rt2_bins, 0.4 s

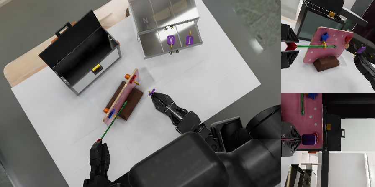R 279 -122 103, 95 30 3, 30 -96 0, 3. L 235 122 114, 76 -46 -45, -61 -27 -75, 18. Camera 145 22 1338, 14 -9 -99, -54 -84 0

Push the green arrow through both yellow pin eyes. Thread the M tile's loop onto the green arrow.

0 128 128 128 128 128 128 255 137 112 128 128 129 118 255
